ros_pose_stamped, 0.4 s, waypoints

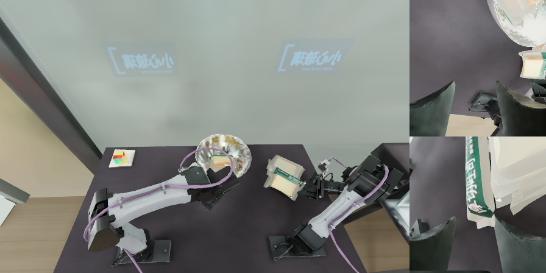R 222 -400 54, 37 87 -32, 60 -49 -63, 56. L 154 10 193, 46 -12 -88, 59 -70 40, 61. Camera -127 66 863, 66 -2 -75, -3 -100 0
right_pose: {position: {x: 0.2217, y: -0.4001, z: 0.0544}, orientation: {x: -0.793, y: -0.179, z: -0.338, w: 0.474}}
right_gripper: {position: 0.0560}
left_pose: {position: {x: 0.1542, y: 0.0104, z: 0.1934}, orientation: {x: 0.902, y: 0.358, z: 0.196, w: 0.144}}
left_gripper: {position: 0.0614}

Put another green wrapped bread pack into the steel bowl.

right_pose: {position: {x: 0.2342, y: -0.3568, z: 0.0397}, orientation: {x: -0.788, y: -0.161, z: -0.325, w: 0.498}}
right_gripper: {position: 0.0564}
left_gripper: {position: 0.0627}
